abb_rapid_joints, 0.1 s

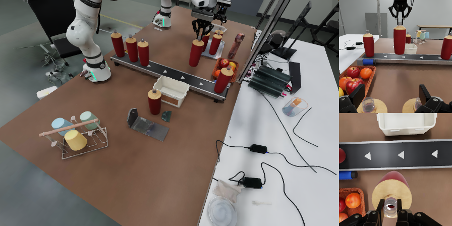R joints 26 31 5 -67 -3 97 120, 613 -184 333, -1 -2 -100, -100 -3 1, 24. L joints 10 24 -12 -111 -77 106 133, 613 295 262, 4 -96 -26, -100 -5 2, 88. Camera 835 -1113 772, -22 55 -81, 89 45 6
T_ROB_R: MoveAbsJ [26.4,31.4,5.0,-67.2,-3.5,97.2,120.1], vmax, fine, tool0;
T_ROB_R: g_MoveTo 23.7;
T_ROB_L: MoveAbsJ [10.5,23.9,-12.5,-111.2,-77.3,106.1,132.8], vmax, fine, tool0;
T_ROB_L: g_MoveTo 88.4;

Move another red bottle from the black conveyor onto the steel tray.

T_ROB_R: MoveAbsJ [28.9,26.5,6.2,-72.4,-3.3,98.4,123.8], vmax, fine, tool0;
T_ROB_R: g_MoveTo 0.5;
T_ROB_L: MoveAbsJ [8.4,18.6,-15.1,-118.6,-83.0,110.4,136.2], vmax, fine, tool0;
